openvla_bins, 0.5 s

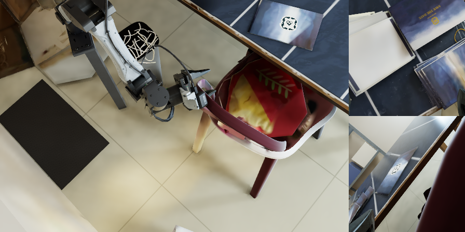R 100 -101 989, 91 -39 17, 30 88 37, 63. L -266 -960 1143, 53 17 83, 31 87 -38, 98. Camera 949, -10 -39 -92

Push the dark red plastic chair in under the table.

120 132 128 143 119 151 159 128 128 128 128 128 128 255
